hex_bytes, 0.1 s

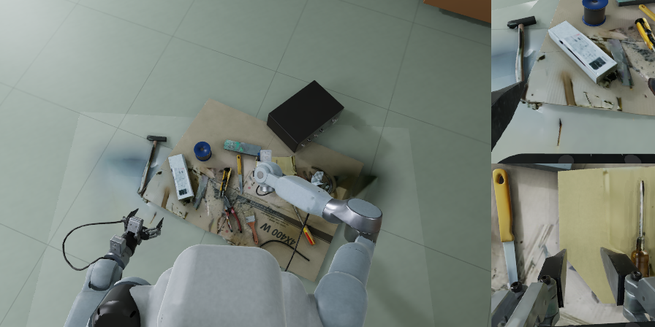R 90 1383 469, -1 94 33, 100 0 1, 32. L -341 1249 262, 25 58 77, 95 2 -33, 101. Camera 1461, 1 94 35, 100 -1 0

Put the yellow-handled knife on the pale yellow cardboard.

85176082280F842803A9B800800800800800800000
